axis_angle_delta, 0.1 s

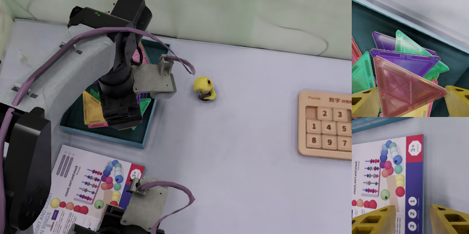R 154 92 59, 53 22 -82, -11 -94 -32, 33. L 362 133 49, -1 -1 -100, -95 -32 1, 62. Camera 56 -2 817, 35 4 -94, 11 -99 0

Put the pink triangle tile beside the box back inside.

right position: 0.0 0.0 0.0; rotation: 0.72 -0.41 -0.56 0.1; gripper: 3.4
left position: 0.6 -0.6 0.1; rotation: -0.86 -0.51 0.04 1.2; gripper: 5.9
